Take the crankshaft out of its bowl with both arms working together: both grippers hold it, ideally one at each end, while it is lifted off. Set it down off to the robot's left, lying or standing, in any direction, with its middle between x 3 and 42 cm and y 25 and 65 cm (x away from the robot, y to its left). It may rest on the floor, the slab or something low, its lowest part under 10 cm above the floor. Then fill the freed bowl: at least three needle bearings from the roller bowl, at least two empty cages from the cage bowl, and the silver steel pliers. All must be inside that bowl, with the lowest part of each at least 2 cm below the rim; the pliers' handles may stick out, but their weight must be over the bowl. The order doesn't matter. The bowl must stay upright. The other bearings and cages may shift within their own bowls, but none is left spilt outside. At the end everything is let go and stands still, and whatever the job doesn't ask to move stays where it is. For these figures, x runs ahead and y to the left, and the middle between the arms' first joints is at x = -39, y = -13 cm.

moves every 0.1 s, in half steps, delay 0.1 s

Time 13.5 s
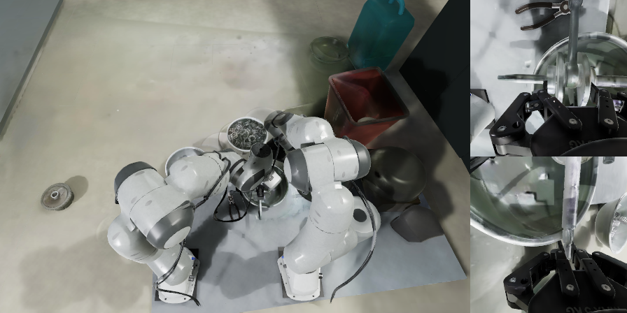C560 R527786405440579487420440498013e562650328 L530776361506600498498503600063e454642300

R499520488 L498502502
R499520488
R499520488
R501518488
R501518488
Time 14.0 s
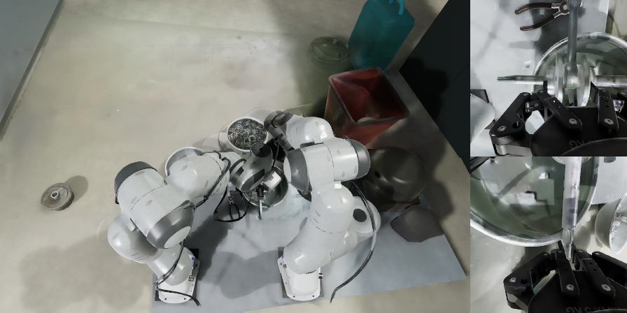C560 R527786405440579487420440498013e562650328 L530776361506600497498503600063e454642300

R501518488
R501516488
R501516488
R501516488
R501516488
R501516488
R501516488
R501516488
R501512492 L501498506502500498500
R502508496 L501496512506500495500
R502508498 L499496510504500496460
R502506500 L498496504502500498460
R502506500 L498496500502500498460
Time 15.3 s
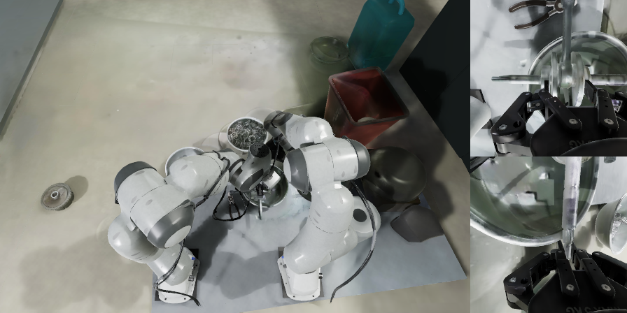C560 R527786405441579487420440498013e562650328 L530776363508600500498500600054e454642300

R502506500 L500496498502500498460
R502506498 L500498500500500498460
R502506498 L500496500500500500460
R502506498 L505488506500500500460
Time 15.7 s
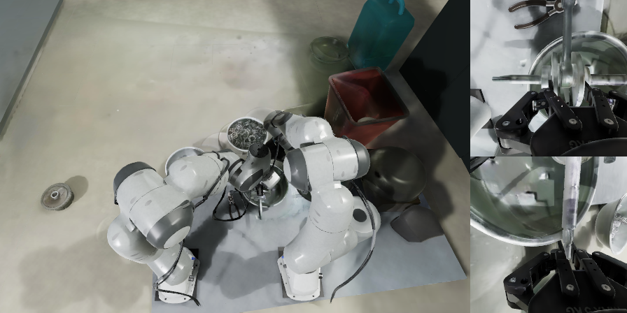C560 R527786405441579486420440498013e562651329 L530776363508600500498500600047e454642300

R502506498 L511480511
R502504498 L513476513
R502504498 L515474515
R502460496 L513430513
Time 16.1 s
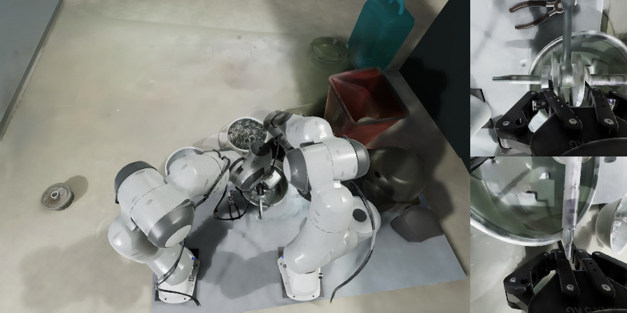C560 R527786405441580486420440498013e562650328 L530776363507600499498501600047e454642299

R500416496 L511388511
R500380496 L511352511
R497382492 L509354507
R499400492 L511372507
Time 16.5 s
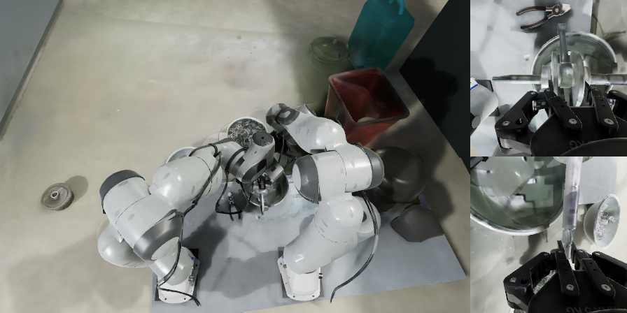C560 R528769406441580487420440497013e567645319 L531759364507600499498501600047e448640293

R499402494 L509374509
R497436494 L509410509
R497476494 L507450507
R497508494 L509482509
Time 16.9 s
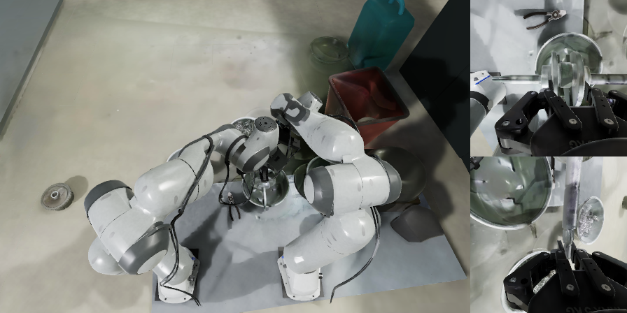C560 R528753405441580486420441498013e571642309 L531742363507600499498501600047e443640287

L509478511
R498490498 L509466511504500496490
R496490496 L507466509504500496490
R495494494 L507468509
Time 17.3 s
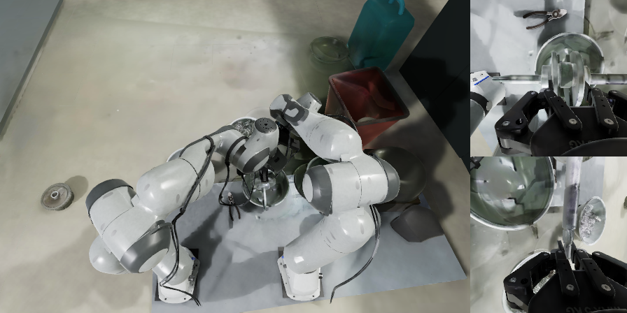C560 R528755406442580486419441498013e570642310 L531744364507600499498501600047e443640287

R497496494 L507470509
R498496496 L507470509
R498496496 L507470509
R498496496 L507472511
R498496496 L507472511
R498498496 L507472511
R498498496 L507472511
R488496497500500500540 L497470510504496496490
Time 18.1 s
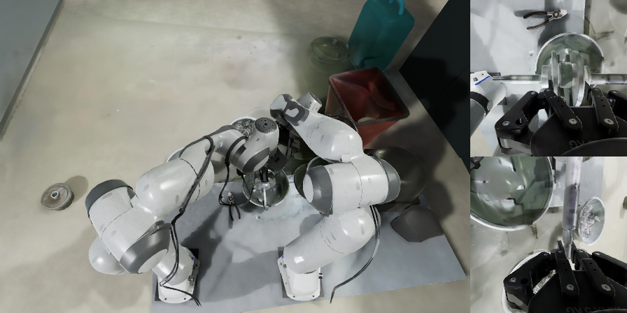C560 R528754405442580486420441497013e571642310 L531743363507600499498502600047e443640287

R478494496500500500540 L487470509504492496490
R470494497500500500539 L477468510504490496490
R477500508502502500529 L478466504504490496490
R507486507503502494520 L466462499504484496490
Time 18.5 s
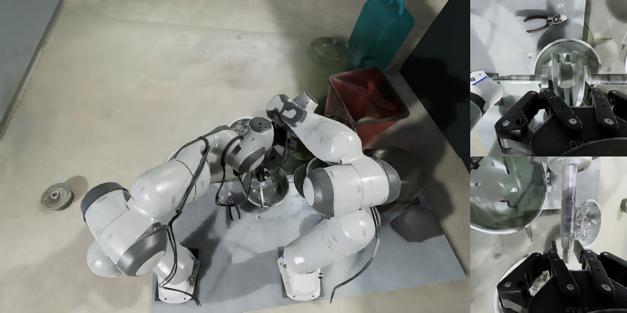C560 R523753403441579485420440497038e571642308 L527744364507600499493501600047e441640285

R533466507505500489511 L446462501504476498490
R537462505505500489500 L448466503504480498490
R500500500500500500500 L500500500500500500490
R500500500500500500500 L500500500500500500490
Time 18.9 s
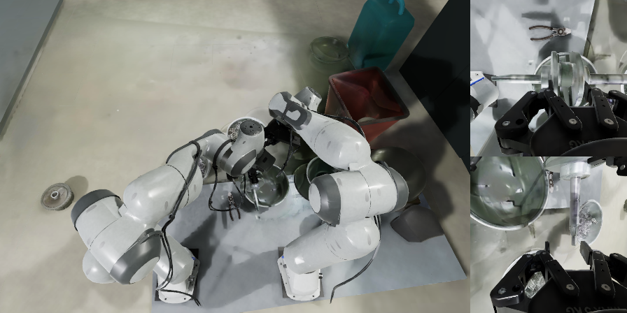C560 R526747403445582486418444495053e573641304 L518746363506600499483502598047e438640282

R507496505 L524506498
R515482509 L526494502
R504500504 L537464511506500495490
R501512510 L537460509504500496490
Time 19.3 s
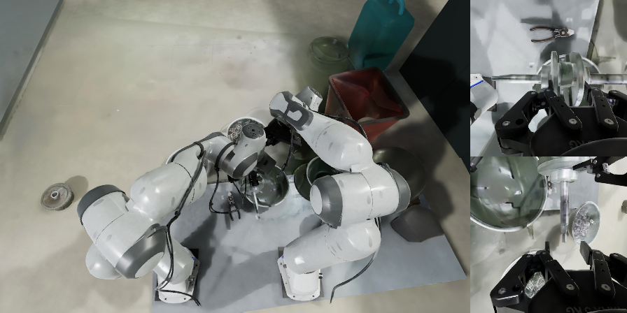C560 R527746402444582486418443495053e573641303 L520751363504600498482503598047e441640285

R501504512 L532474503
R503502510 L531478505
R503502506 L535472507
R500502504 L537468507
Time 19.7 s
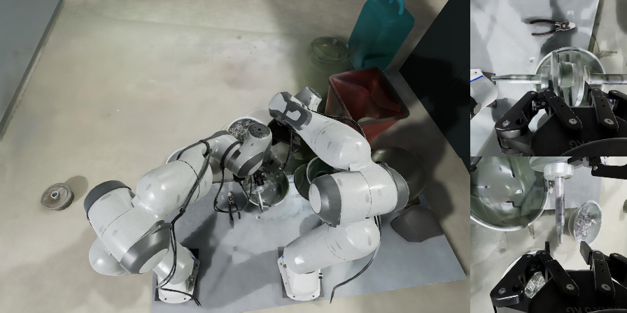C560 R527746403445582486417444495053e573641303 L525751363504600497482503598047e443640287

L535472505
L533474505
L535472507
L535470507
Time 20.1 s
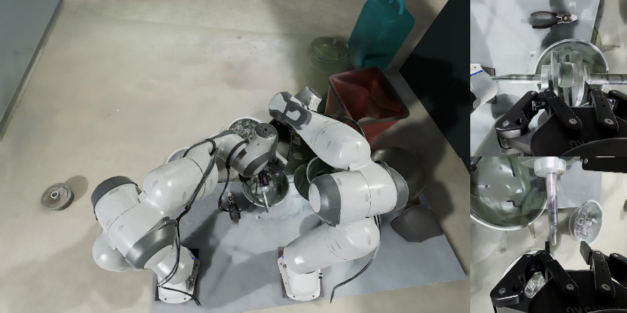C560 R527747403445582487417444495053e573641304 L530751363504600497482504598047e446640290

L525470506
L512472505
L507470505
L507470505
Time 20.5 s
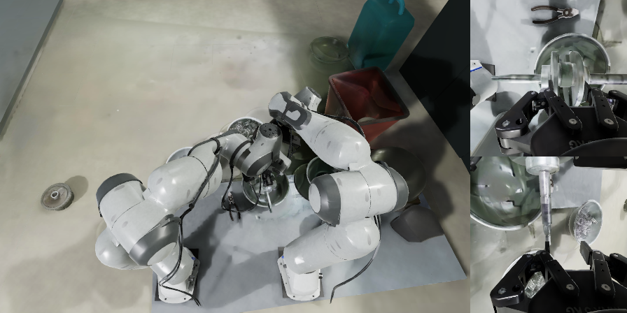C560 R527747403445582487417444495053e573641304 L533751363504600497482504598047e447640291

L509468507
L509468505
R510488501502500496500 L480458504504494498490
R518476502503498494500 L454446498504488498490
R524468502503498492500 L433438496504486498490
R514482495503498490500 L435444494502486496490
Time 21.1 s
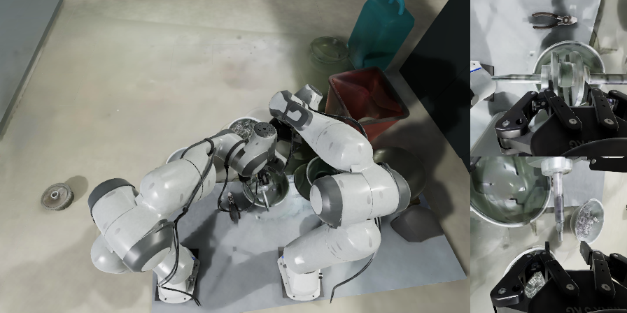C560 R529744404447584488416446494053e573641302 L526748363504600498476503597047e443640287

R505498491507498485500 L444456497502484496490
R499504490507498485500 L446460499504482496490
R497506484507498487500 L440460499504482498490
R494510482507498487500 L436460500504482498490
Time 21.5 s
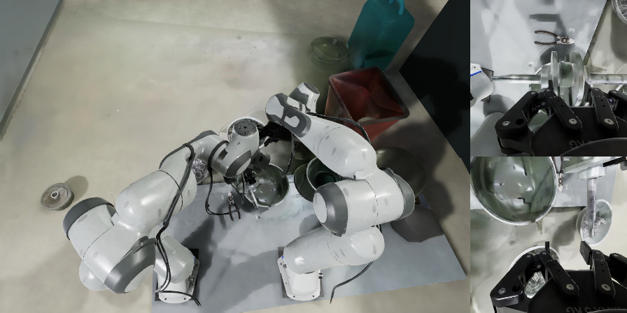C560 R530743403455589491412454490053e574640298 L512745361505600499464503593047e435641276

R490514479507500485500 L436466502504482498490
R488516475507500485500 L438470506504482498490
R487518473505498488500 L440470505504482498490
R485520471505498489500 L440470505504484498490
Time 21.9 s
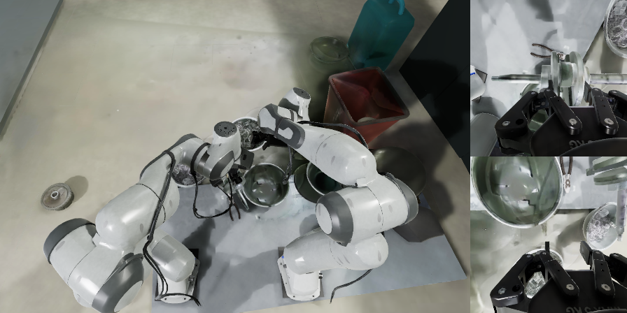C560 R527746399464593494408464487053e575640294 L498744361504600499451503587047e429643267

R486520473505498489500 L436474508506484497490
R485520471505500491500 L434476508506482497490
R485520471505500491500 L436478508504482498490
R486520473505498491500 L439478510504482498490
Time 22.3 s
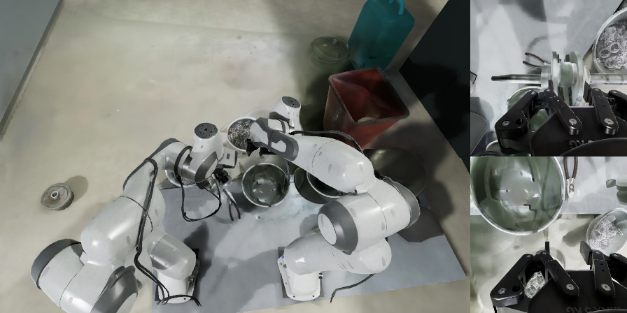C560 R523750393470595497406470485053e575640290 L483744361504600501440502580047e425646259

R486520473505498491500 L439478512504482498490
R484520473503500494500 L439478512506484499490
R485520471503500494500 L437480512506484499490
R485520471503500494500 L437482512506482497490
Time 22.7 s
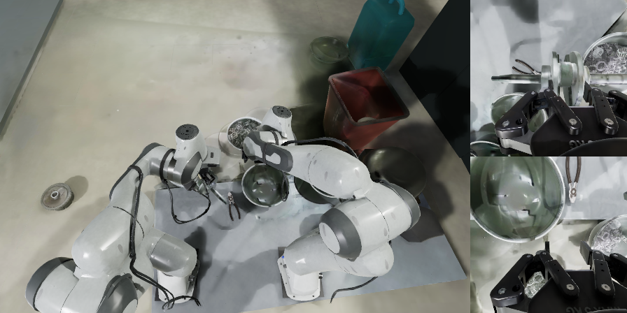C560 R519755388475597499404476483053e574640288 L469746362504600501430502571047e425649252

R486520473503500494500 L437484514504482498490
R486520473503498494500 L435484516504482500490
R484520473503498494500 L437484518506484499490
R484520473503500494500 L437484518506484499490
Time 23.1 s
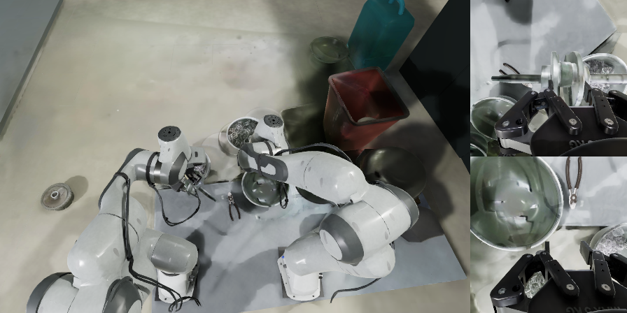C560 R516759382479598501404480482053e574640286 L455749362504600502421502561047e427651248

R486520473503500494500 L435486516506482499490
R486520473503500494500 L435488516506482499490
R486520473503500494500 L436488520506484499490
R486522473503500494500 L436490522506484499490
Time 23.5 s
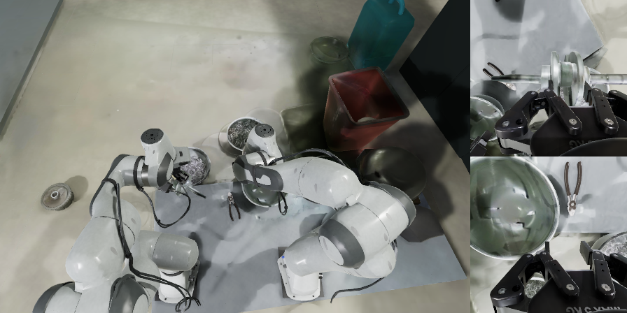C560 R512764376484599503403484482053e573640285 L441752363504600503413502549047e430651247

R486522473504500496500 L434490522504482500490
R486522475504498496500 L434490524504482502490
R486524475503498494500 L434490524504482502490
R484524477503500494500 L432492524506482501490
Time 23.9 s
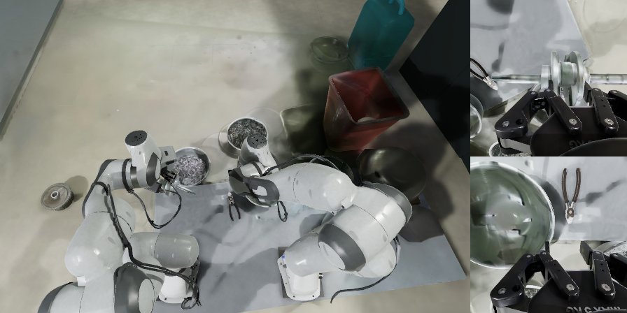C560 R509768371486599505403488480053e572640285 L429755365503600503408502539047e433650249

R484524477504500496500 L432492524506484501490
R486524477504500496500 L432494524504484502490
R488526477503500494500 L432494526504482500490
R486526477503500494500 L430494530506482501490
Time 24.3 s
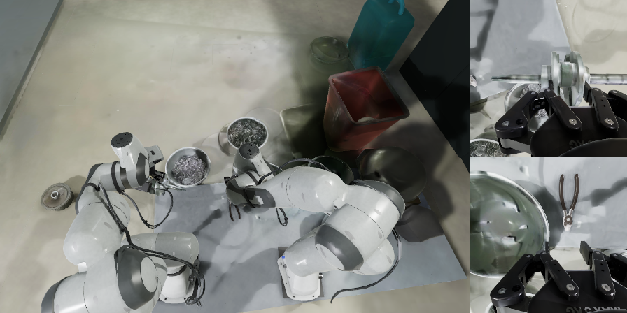C560 R505773365491599507402492480053e569640286 L414759366503600504403502524047e435646256

R486528479503500494500 L428494529504484502490
R488528479503498494500 L430494528504482502490
R488528481503498494500 L432496530504482502490
R488530483504500496500 L433496532506484501490
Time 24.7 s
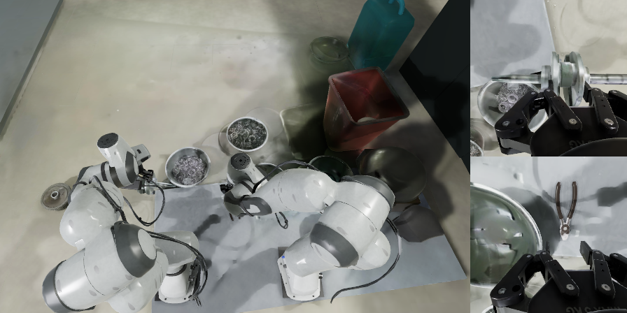C560 R502779360495599509402497479053e565640289 L400764369502600505401501511047e434643267

R490532483504500496500 L433496532504482502490
R490532483503500494500 L433496532504482502490
R491530489503500494500 L433496538504484502490
R491530493503498494500 L436498542504482502490
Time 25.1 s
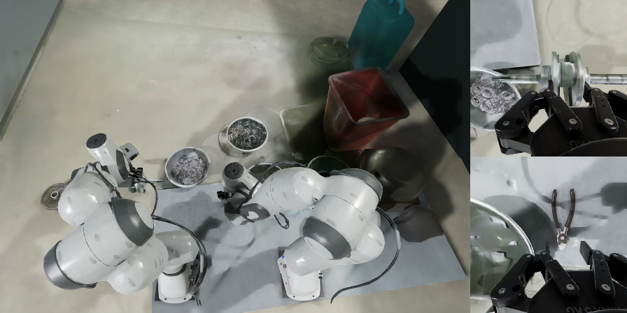C560 R500786356499599511402501479053e561641293 L386768373500600505400501497047e431641279

R493532493504498496500 L436498544504482502490
R495528494504500496500 L447496557506482501490
R498526498504500496500 L458494570506482499490
R500524502504500496500 L467492573506484499490
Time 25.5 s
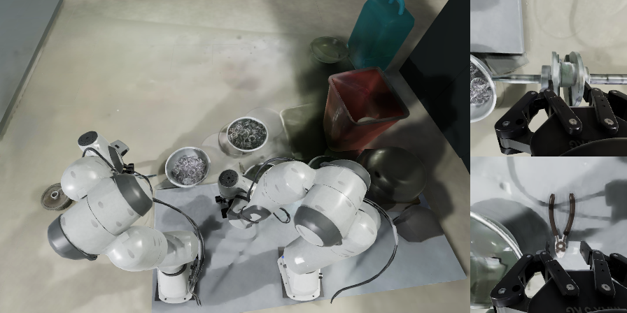C560 R498792354502599513403505478053e558642300 L375773379499600505401500483047e429641294

R500520502502500496500 L473492579504492502490
R500516502 L479492578
R500512504502498496500 L483490582
R502508504 L484492584
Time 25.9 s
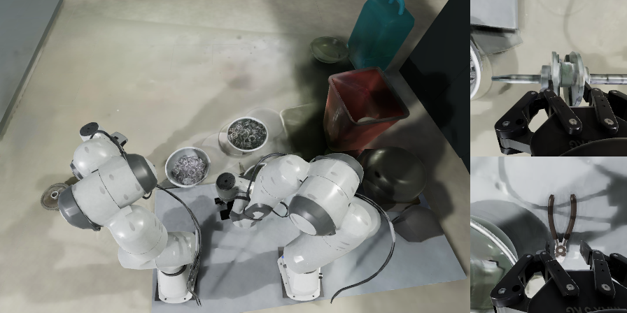C560 R498796354504599513403507478053e556643305 L370777392498600505402499478047e428644310

R502502504 L481492582
L483496574
L487516559
L494528541
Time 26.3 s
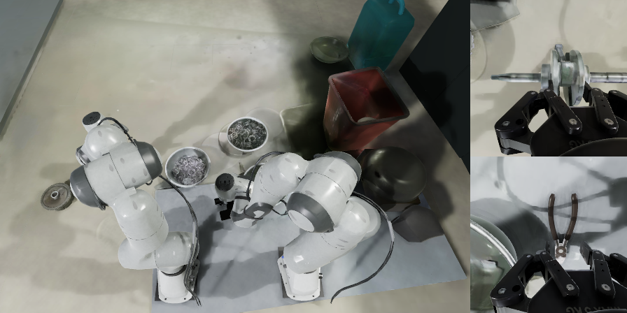C560 R498797355505599514403508477053e555643307 L367779407498600506402499478047e428649323

L496518526
L494498527506500499490
L494488523506500499490
L497496514
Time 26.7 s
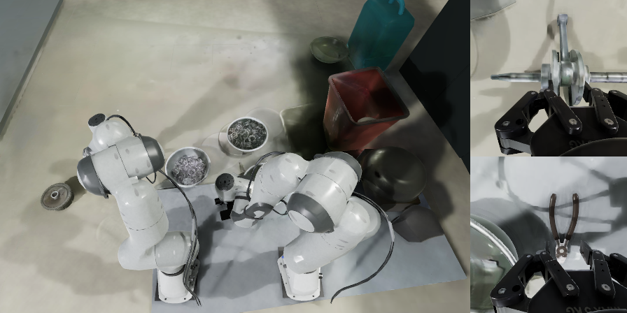C560 R498796355505599514403508477053e555643307 L367788410498600505402500478047e427654332

L497500514
L500488518506500499490
L497488514
L499494512
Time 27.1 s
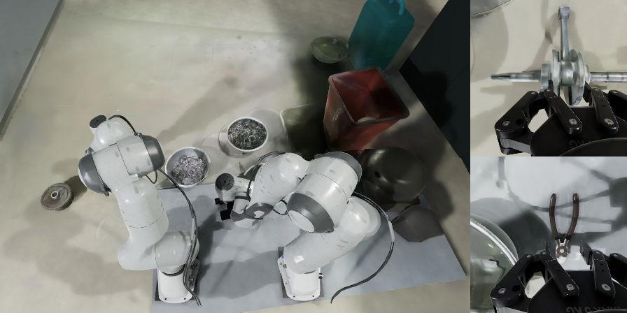C560 R498796355505599514403508477053e555643307 L367791410499600506402500478047e426655333

L499500512
L499506512
L499508512
L501508508
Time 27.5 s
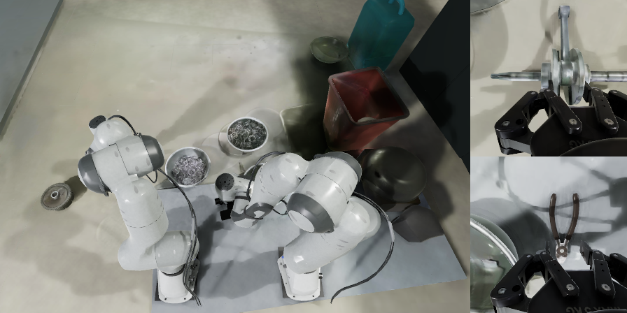C560 R498796355505599514403508477053e555643307 L367791411499600507402500478047e426655333

L501508506
L500508504
L502508502
L502508502
L502508502
L502508502
L502508502
L502508500
L502508500
L502508500
L502508500
L502508500
R501516506 L502508500500500500524
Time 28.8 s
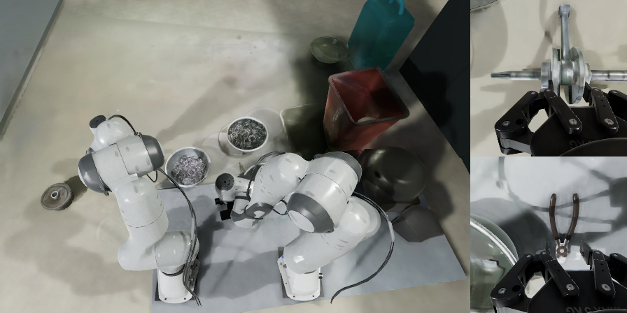C560 R498796355505599514403508477053e555644308 L367791412498600507402500478047e426655334

R501530512 L502508500500500500524
R497536512 L502506500500500500524
R497530508 L502502502500500500516
R496518502 L502484498500500500507
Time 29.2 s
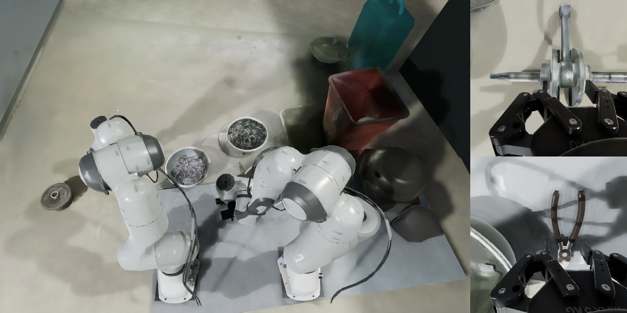C560 R499802357506599514403509477053e553646314 L367792412498600507402500478067e426656334

R498518500 L502472498
R496512502 L507450491
R496506502 L515438489
R496500500500498502460 L539442484496484498480
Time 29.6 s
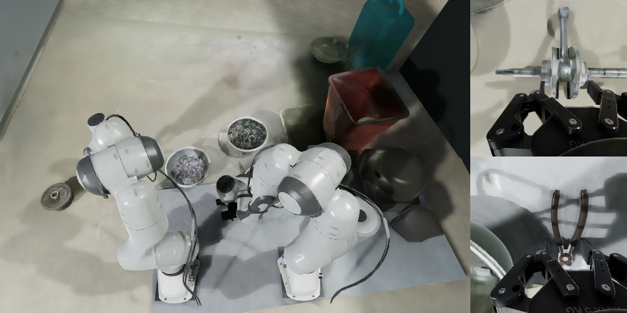C560 R499804357506599514403509477053e552647317 L367787412498600508402500478071e426654331

R498500500500498502460 L554456481494466497480
R500500500500500502460 L539480488496478498484
R502500500500500500460 L541494488498486498494
R502500498500500500469 L553502483496480498500
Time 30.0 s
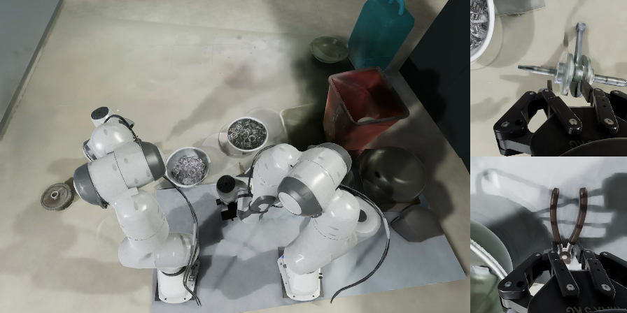C560 R498804357504599515403508477032e552647317 L376777410499600505407502462051e430648322

R500500498500500500469 L573498485496478498500
R500480496500500500469 L569500488498480500500
R500460496 L561508484498482500500
R498446496 L567510486498482500500
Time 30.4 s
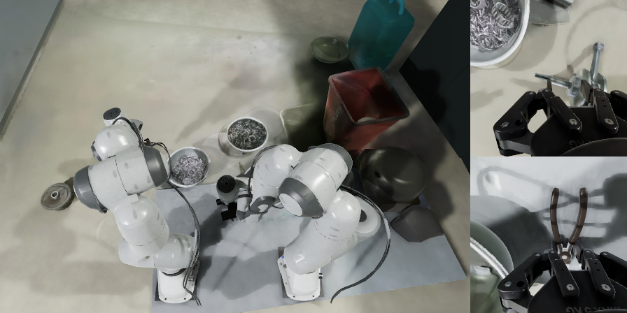C560 R498802357504599514403508477032e553646314 L390778407501600503414502449051e433646318

R499442494 L569508488498484500500
R497442492 L567506486498484498500
R497438494 L565508486498484498500
R497456494 L567508488498486500500
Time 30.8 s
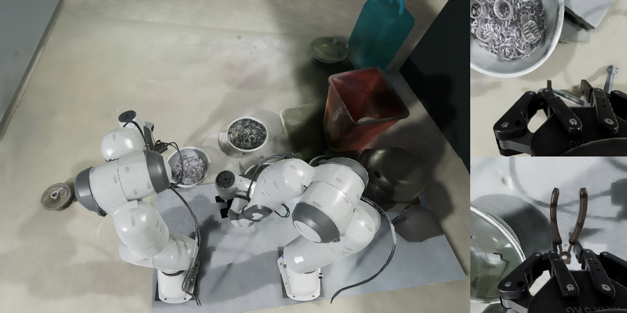C560 R498790356505599515403508477032e558642300 L404780405502600501421502438051e435644315

R498476496 L569508488498486500500
R498484500 L567508486500484500500
R498488500 L565506486500484498500
R498492500 L567508486498484498500
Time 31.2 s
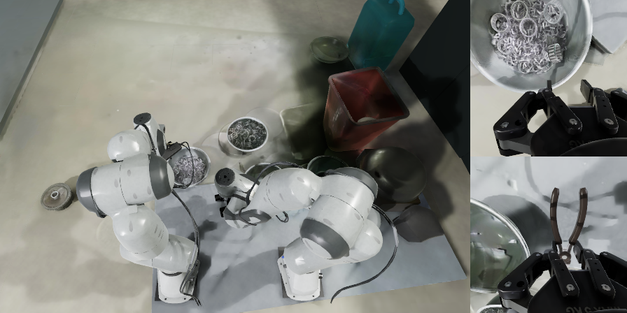C560 R498785355505599515403508477032e560641293 L418782403502600501429502430051e437644313

L569506488498484498500
L567508488498482500500
R496498502 L567510486498480498500
R496498502 L565510486498482498500
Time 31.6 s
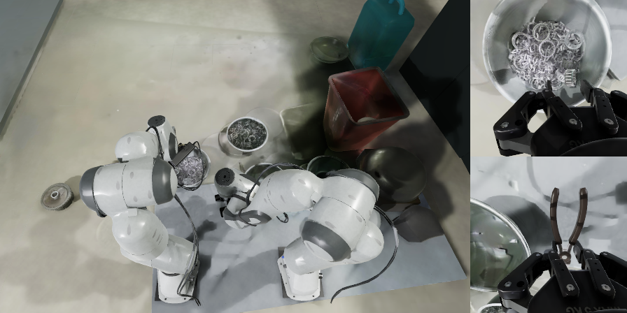C560 R498784355505599515403508477032e561640292 L433784400503600499439501421051e439643312

L537506493500490498500
L526514494500490500500
L521524492498484498500
L530528493498486500500
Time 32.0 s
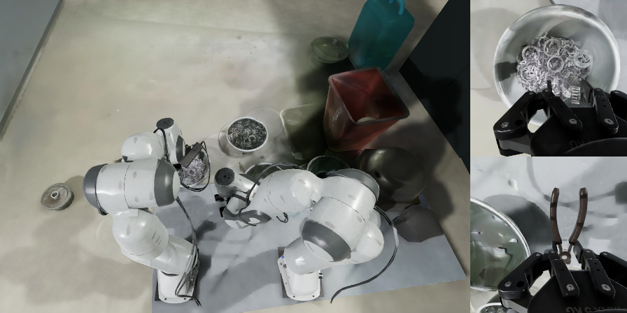C560 R498784355505599515403508477032e561640292 L440786399504600499446501416051e441643312

L524522498500490500500
L518514498500490500500
L516512497500492498500
L514512497498494498500
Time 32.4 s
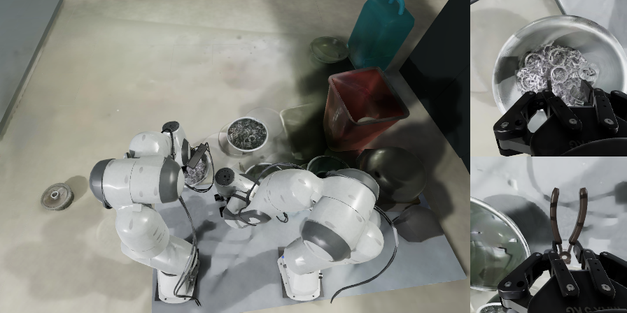C560 R498784355505599515403508477032e561641292 L445791398505600498454501411051e443644315

L508512497
L504512500500496500500
L502514502500496500500
L504514500
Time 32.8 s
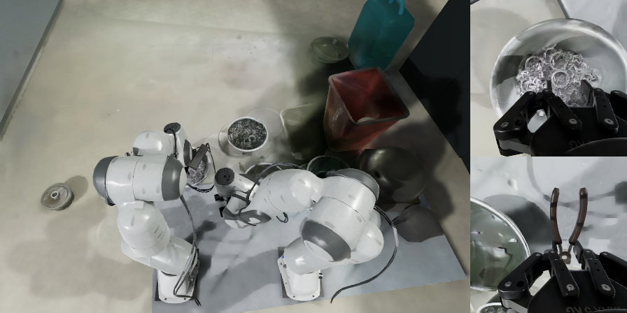C560 R498784355504599515403508477032e561641292 L446794397506600498457500410051e444645317

L502508500
hold
hold
hold
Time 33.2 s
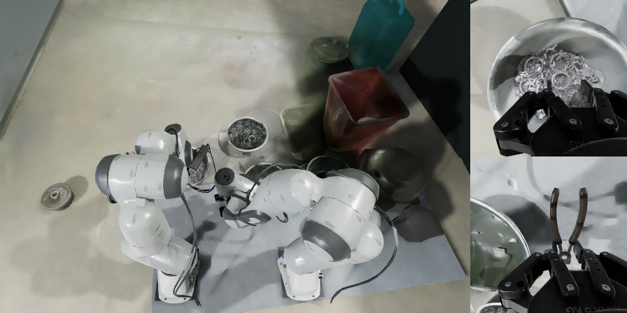C560 R498784355504599515403508477032e561640291 L447795397506600497458500409051e445646319

R520480504494490497490 L503516506500496502500
R543458508488482495490 L503534510500492502500
R541456508489486495490 L505536510500494502500
R545476508492488497490 L505526506
R555496513489486495490 L502514502
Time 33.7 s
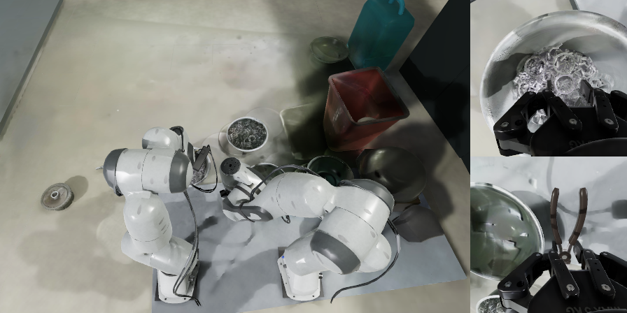C560 R505778357506599509406509466032e566640285 L447801399505600498461500408051e447648324

R566492524490486497490 L500516500
R558488523492488497490 L500512500
R556496521494488497490
R563506530491486495490 L500498502500500500460
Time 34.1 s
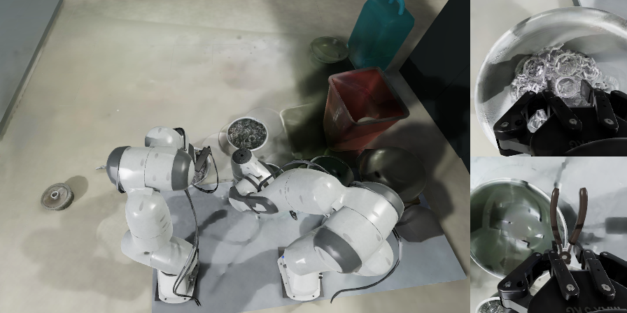C560 R517777361508600503410509457032e568640285 L447803399505600498461500408051e448650326

R564510536491484495490 L500498500500500500460
R555510533489486495490 L500498500500500500460
R549522532489484495490 L500498498500500500463
R547534530487480493490 L500498498500500500464
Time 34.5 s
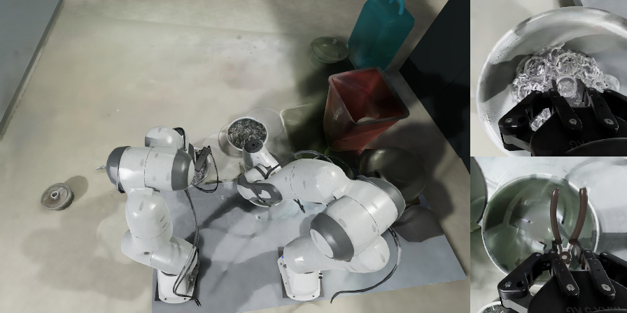C560 R529779368511599497416508446032e568640291 L447803399505600498461500408036e448649326

R543538530489482495490 L500498498500500500464
R532546523492486497490 L500472500500500500464
R525556508494488497490 L498446500
R514552501496492496490 L498446498
